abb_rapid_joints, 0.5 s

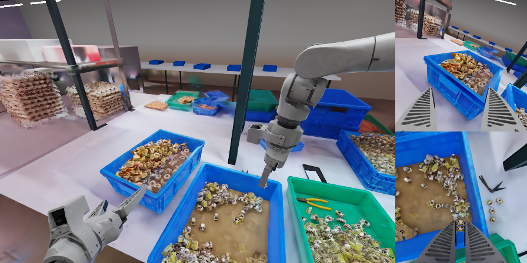R joints 50 -54 -120 -115 102 -75 1, 287 -206 153, 4 6 -100, 82 -57 0, 19. L joints 141 -18 -10 -166 -18 31 -11, 212 261 165, 92 0 -38, 13 -94 32, 119. Base. Camera -119 26 594, 87 0 -50, 0 -100 0
T_ROB_R: MoveAbsJ [50.0,-54.5,-119.7,-115.4,101.9,-74.8,1.4], vmax, fine, tool0;
T_ROB_R: g_MoveTo 18.9;
T_ROB_L: MoveAbsJ [140.7,-17.7,-9.7,-166.3,-17.5,31.4,-11.0], vmax, fine, tool0;
T_ROB_L: g_MoveTo 118.8;
Set_base [0.0,0.0,0.0];

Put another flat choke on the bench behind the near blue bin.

T_ROB_R: MoveAbsJ [52.2,-51.6,-126.8,-108.2,78.1,-68.2,26.8], vmax, fine, tool0;
T_ROB_R: g_MoveTo 5.1;
Set_base [-0.2,-0.2,0.0];
